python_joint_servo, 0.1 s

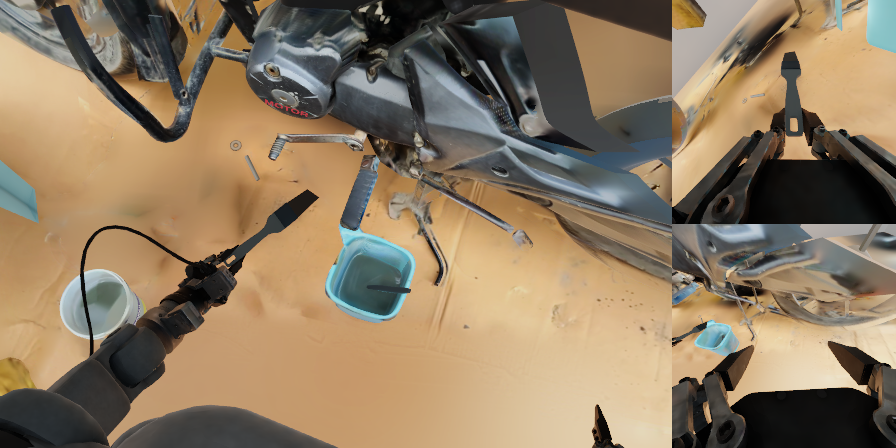R joints -127 65 69 135 33 -26 -23, 290 -335 375, 77 20 -61, 24 -97 -1, 101. L joints 91 -63 -22 -81 11 -10 -2, 360 306 76, 84 -14 -52, -42 -78 -47, 20. Camera 113 10 1214, 31 12 -94, 37 -93 0
right.servo_j([-2.224, 1.139, 1.202, 2.357, 0.582, -0.447, -0.404])
right.gripper.move(0.101)
left.servo_j([1.596, -1.093, -0.382, -1.413, 0.195, -0.181, -0.040])
left.gripper.move(0.020)

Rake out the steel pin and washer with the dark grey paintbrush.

left.servo_j([1.607, -1.145, -0.421, -1.325, -0.042, -0.284, 0.085])
left.gripper.move(0.000)
